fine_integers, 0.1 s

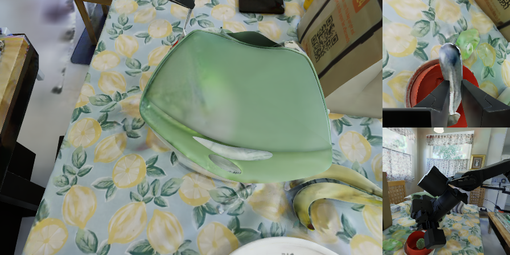R 552 220 184, 63 -2 -78, 50 -76 42, 8. Camera 519 -253 532, 4 45 -89, 100 -8 1
55151,21959,18356,25783,9478,9010,773

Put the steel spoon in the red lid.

55917,23634,15794,25116,10104,8685,0
